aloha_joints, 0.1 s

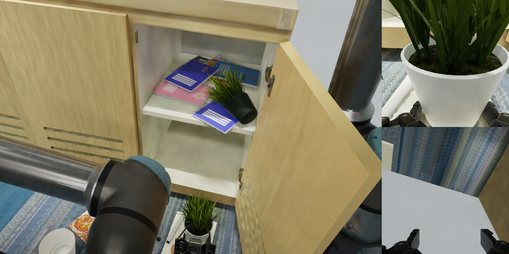R joints 15 -99 91 -91 -64 -71, 364 -852 870, 47 -2 -88, 2 100 -1, 88. L joints -17 8 78 -172 -28 86, 194 -147 28, 85 -23 -47, -26 -97 -1, 86. Camera -326 -4 1006, 77 -13 -63, -11 -99 6
[-0.301, 0.140, 1.357, -2.995, -0.495, 1.495, 0.98, 0.269, -1.730, 1.584, -1.593, -1.112, -1.239, 1.00]

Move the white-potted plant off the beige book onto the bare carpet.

[-0.330, 0.059, 1.457, -2.943, -0.491, 1.412, 0.52, 0.269, -1.730, 1.584, -1.593, -1.112, -1.239, 1.00]
